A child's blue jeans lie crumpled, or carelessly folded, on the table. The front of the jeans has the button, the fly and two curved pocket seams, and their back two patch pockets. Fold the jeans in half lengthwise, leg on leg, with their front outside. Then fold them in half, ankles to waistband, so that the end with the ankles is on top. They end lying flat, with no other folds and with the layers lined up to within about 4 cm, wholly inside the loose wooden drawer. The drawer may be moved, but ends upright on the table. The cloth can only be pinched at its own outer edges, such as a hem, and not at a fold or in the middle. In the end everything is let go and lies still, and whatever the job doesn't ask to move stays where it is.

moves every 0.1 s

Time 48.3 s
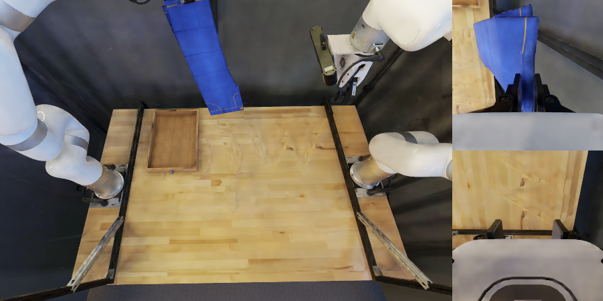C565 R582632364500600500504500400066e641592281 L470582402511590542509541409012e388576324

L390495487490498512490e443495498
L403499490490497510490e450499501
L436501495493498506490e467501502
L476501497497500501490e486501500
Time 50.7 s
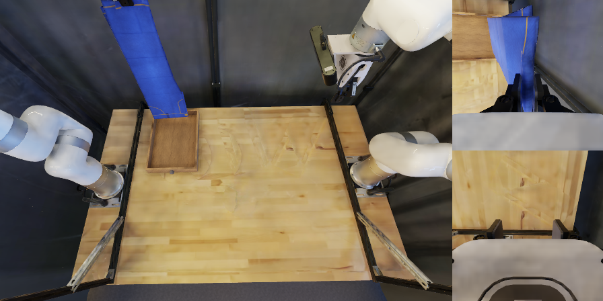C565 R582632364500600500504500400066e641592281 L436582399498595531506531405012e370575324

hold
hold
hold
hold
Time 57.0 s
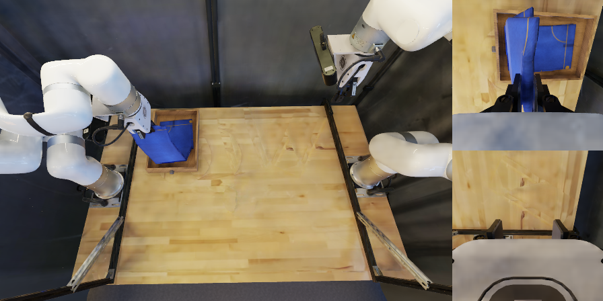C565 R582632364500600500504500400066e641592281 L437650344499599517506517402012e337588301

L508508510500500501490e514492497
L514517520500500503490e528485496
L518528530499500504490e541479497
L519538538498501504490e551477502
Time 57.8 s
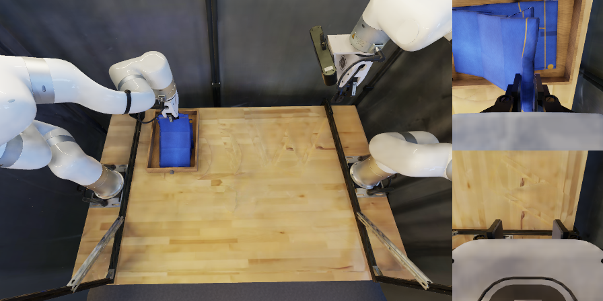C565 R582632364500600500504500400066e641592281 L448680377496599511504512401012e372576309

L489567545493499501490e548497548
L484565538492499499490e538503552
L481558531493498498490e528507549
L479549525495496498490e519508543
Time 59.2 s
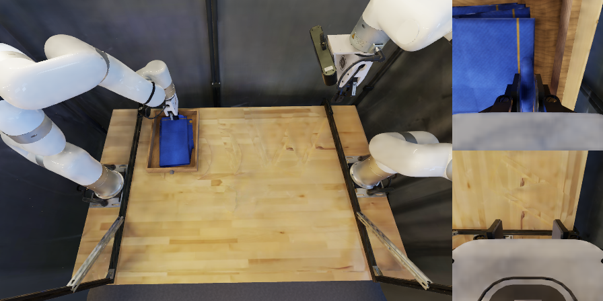C565 R582632364500600500504500400066e641592281 L439712397500600500507500400018e389578336

L500500500500500500513
hold
hold
hold
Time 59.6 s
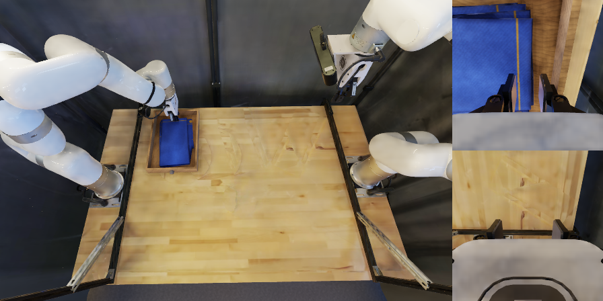C565 R582632364500600500504500400066e641592281 L439712397500600500507500400026e389578336

hold
L500489500
L500478500
L502470502
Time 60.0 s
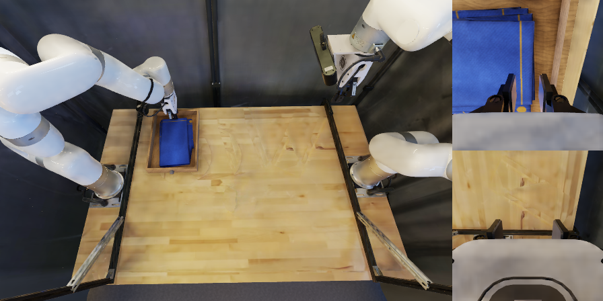C565 R582632364500600500504500400066e641592281 L439708396500600499507499400026e388577333

L502469502
L502465503
L502462503
L502459503
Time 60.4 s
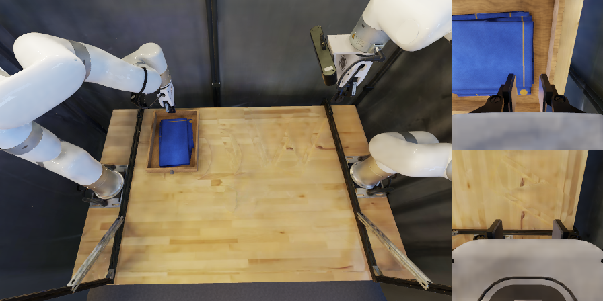C565 R582632364500600500504500400066e641592281 L439692396500600499507499400026e384575323

L502458503
L501458503
L502458504
L502474504
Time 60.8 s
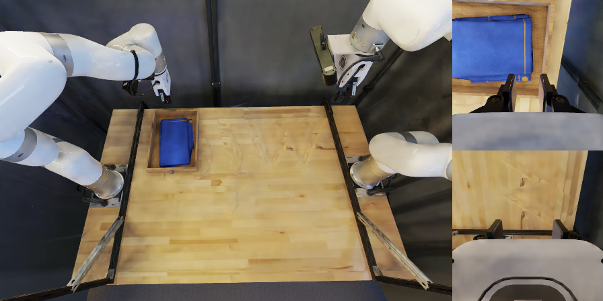C565 R582632364500600500504500400066e641592281 L439677397500600500507500400026e381575315

L502491503
hold
hold
hold
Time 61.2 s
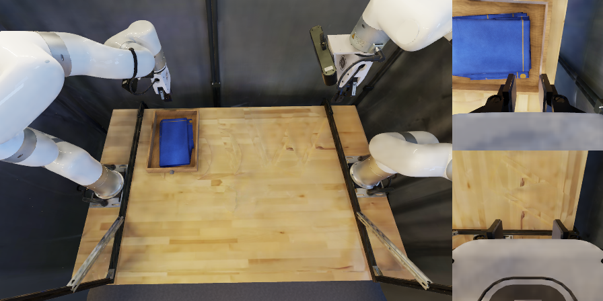C565 R582632364500600500504500400066e641592281 L440676397500600500507500400026e380575315

hold
hold
hold
hold
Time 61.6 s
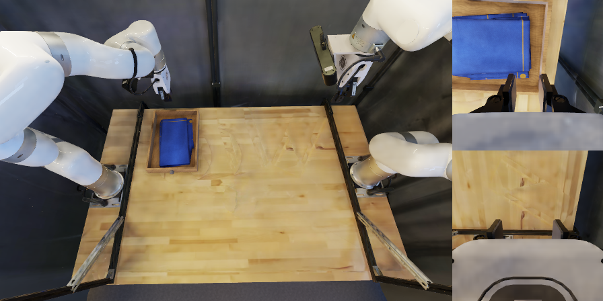C565 R582632364500600500504500400066e641592281 L440676397500600500507500400026e380575315

hold
hold
hold
hold
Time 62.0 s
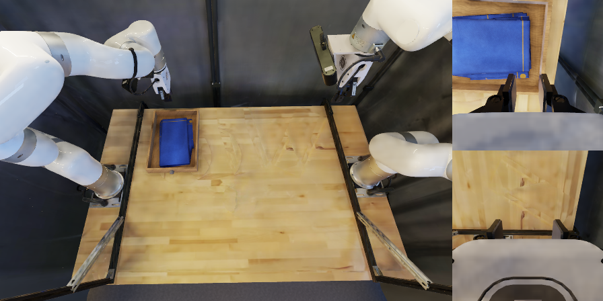C565 R582632364500600500504500400066e641592281 L439676397500600500507500400026e380575315

done
